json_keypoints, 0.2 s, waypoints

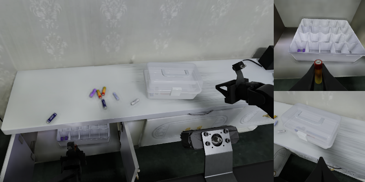R 506 -286 517, 77 27 -58, 34 -94 1, 0. L 523 291 137, 91 -4 -41, -3 -100 3, 12. Base. Camera 81 193 1022, 64 -23 -73, -21 -97 12
{"right": {"points": [413.7, -318.5, 586.6, 502.8, -276.4, 517.3, 509.5, -295.2, 517.4]}, "left": {"points": [413.5, 295.7, 185.9, 522.4, 274.6, 137.4, 523.5, 306.8, 136.6]}, "base": [0.0, 0.0, 0.000]}

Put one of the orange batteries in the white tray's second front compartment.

{"right": {"points": [413.6, -318.7, 586.5, 502.7, -276.7, 517.2, 509.4, -295.5, 517.4]}, "left": {"points": [467.9, 302.6, 183.1, 578.0, 286.6, 136.9, 578.9, 306.6, 136.6]}}
